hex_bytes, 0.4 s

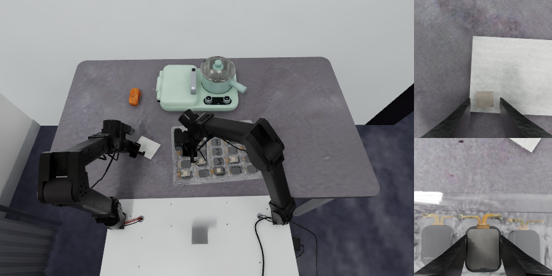R -84 888 419, -42 91 -6, -12 2 99, 33. L -302 895 434, 17 91 37, 92 -1 -40, 29. Camera 916, 1 88 48, 100 -2 0

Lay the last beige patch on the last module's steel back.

7F67FF84F800800800B1A7F6801841800800800AB1
